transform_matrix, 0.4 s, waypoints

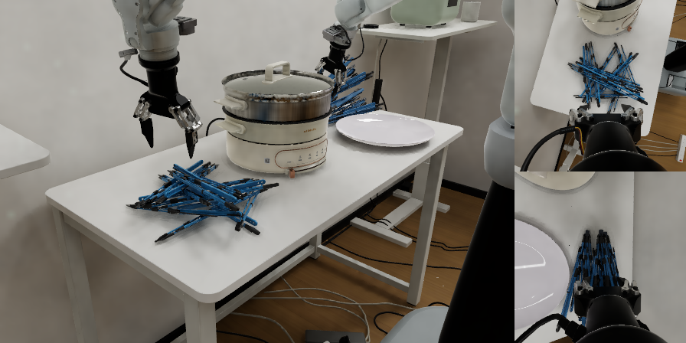R 723 -370 101, 31 -11 -94, 94 -6 32, 71. L 533 444 166, 10 -13 -99, -96 -26 -7, 90. Camera -132 948 483, 61 -69 -40, -75 -66 0
right matrix: 0.093 0.945 0.314 0.723 0.992 -0.061 -0.110 -0.370 -0.085 0.321 -0.943 0.101; gripper: 0.071
left matrix: 0.247 -0.963 0.105 0.533 -0.956 -0.260 -0.135 0.444 0.157 -0.067 -0.985 0.166; gripper: 0.090

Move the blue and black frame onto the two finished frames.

right matrix: 0.096 0.942 0.320 0.728 0.991 -0.063 -0.114 -0.368 -0.087 0.329 -0.940 0.098; gripper: 0.029
left matrix: 0.235 -0.967 0.103 0.534 -0.959 -0.247 -0.137 0.448 0.158 -0.066 -0.985 0.164
